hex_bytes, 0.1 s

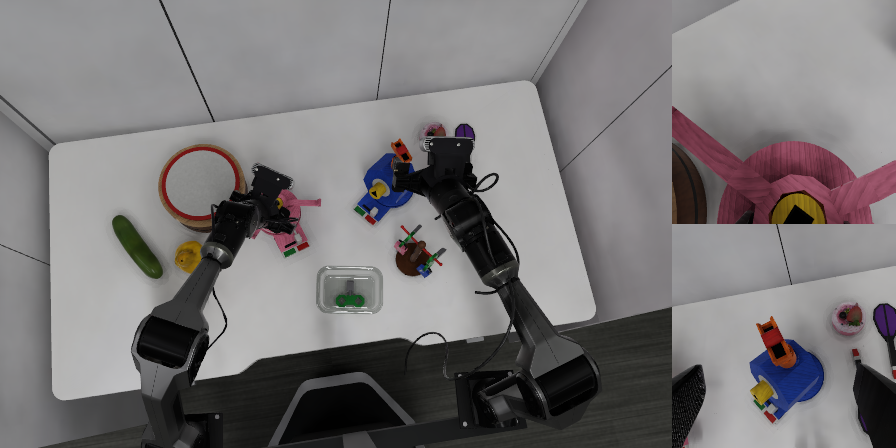R 157 964 383, -18 70 69, 98 19 7, 89. L -132 1160 358, 20 91 37, 86 3 -51, 44. Camera 1257, 0 96 27, 100 0 0

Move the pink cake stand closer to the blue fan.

80080080080080080019B8347F18327DF800839C04
